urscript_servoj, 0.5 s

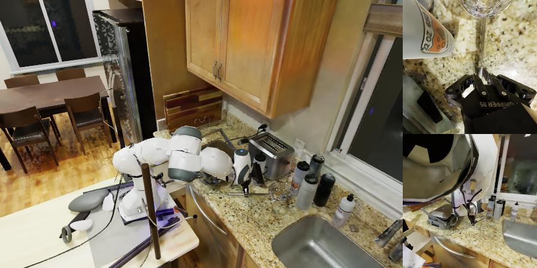R joints -84 55 55 -124 -81 146 -119, 522 -212 15, 20 -2 -98, -54 -84 -9, 18. Camera -223 -925 1085, 44 72 -54, 85 -52 0
servoj([-1.4614, 0.9637, 0.9523, -2.1574, -1.4176, 2.5545, -2.0727])
rq_move(201)

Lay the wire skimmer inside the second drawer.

servoj([-1.5962, 0.8413, 1.1318, -2.2466, -1.2592, 2.4766, -2.1146])
rq_move(255)
